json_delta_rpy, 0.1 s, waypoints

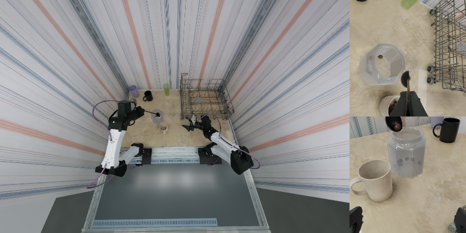R 220 -87 178, 42 86 -28, 90 -44 -1, 80. L 244 231 325, 71 -31 -63, 11 -84 53, 3. Camera -167 -2 954, 49 0 -87, -1 -100 -1

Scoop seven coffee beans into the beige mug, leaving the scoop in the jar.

{"right": {"position": {"x": 0.0, "y": 0.0, "z": -0.8}, "rotation": {"roll": -0.2, "pitch": 0.2, "yaw": -0.1}, "grip": 0.87}, "left": {"position": {"x": -36.6, "y": -34.4, "z": -49.8}, "rotation": {"roll": 4.2, "pitch": 1.6, "yaw": -8.6}, "grip": 0.00}}
